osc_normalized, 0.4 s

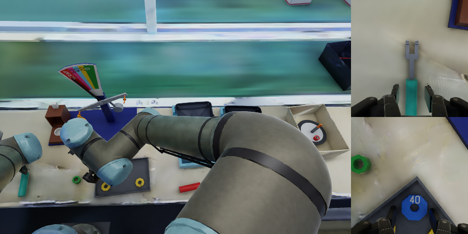R 251 224 22, 0 0 -100, 83 -56 0, 54. L 242 525 53, 0 0 -100, 19 -98 0, 43. Camera 4 1 799, 53 -5 -85, -3 -100 4

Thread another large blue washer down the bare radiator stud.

[-0.001, 0.004, -0.009, 0.003, -0.002, -0.006, 0.73, 0.000, 0.000, 0.000, 0.000, 0.000, 0.000, 0.04]
